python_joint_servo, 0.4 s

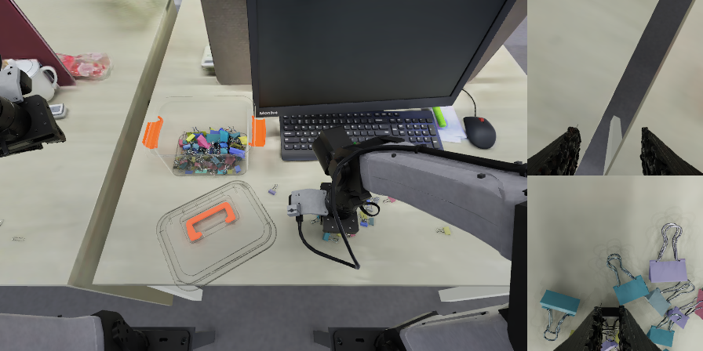R joints 19 94 50 -46 0 -69, 243 -152 15, 0 -1 -100, 100 -6 0, 13. L joints 25 92 84 -58 0 0, 340 393 190, 37 17 -91, 42 -91 0, 40. Camera 45 -9 564, 50 1 -86, 0 -100 -1
right.servo_j([0.324, 1.647, 0.876, -0.806, 0.008, -1.198])
right.gripper.move(0.013)
left.servo_j([0.440, 1.598, 1.467, -1.017, -0.004, -0.001])
left.gripper.move(0.040)

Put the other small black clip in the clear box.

right.servo_j([0.322, 1.550, 1.069, -1.012, -0.087, -0.942])
right.gripper.move(0.008)
left.gripper.move(0.039)
